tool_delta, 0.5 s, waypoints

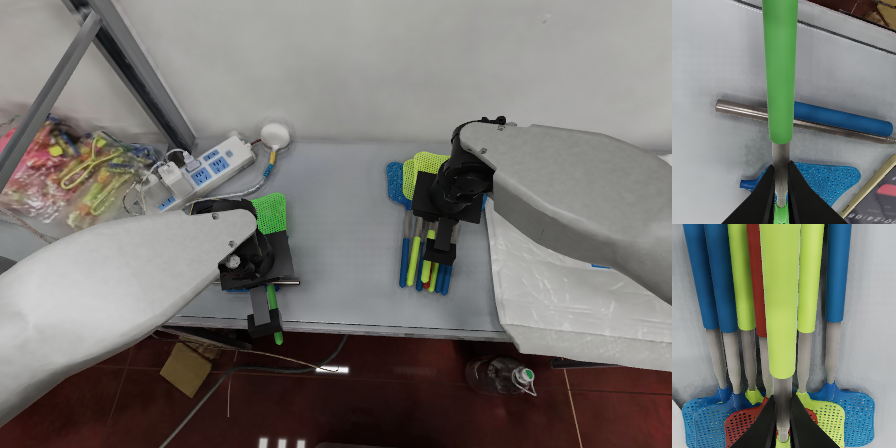R 164 512 262, 4 99 13, -97 0 25, 8. L -129 516 166, -4 99 15, -97 0 -24, 8. Base. Head 0 58. Camera 572, -2 90 44, 100 2 0

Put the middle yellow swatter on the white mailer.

R449308516497501485492 L500500500500500500492 B500500500
